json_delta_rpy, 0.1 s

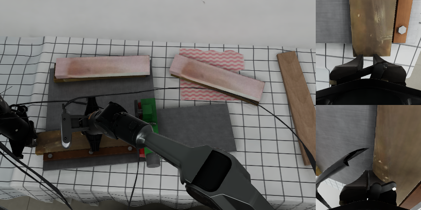R 302 245 49, 24 51 -83, -92 -16 -36, 0. L 246 387 44, -1 -8 -100, -98 -18 2, 16. Camera -12 -8 876, 43 6 -90, 8 -100 -2

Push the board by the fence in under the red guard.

{"right": {"position": {"x": 2.1, "y": -9.8, "z": 0.2}, "rotation": {"roll": -2.2, "pitch": 0.1, "yaw": -0.6}}, "left": {"position": {"x": 2.0, "y": -11.2, "z": -0.1}}}
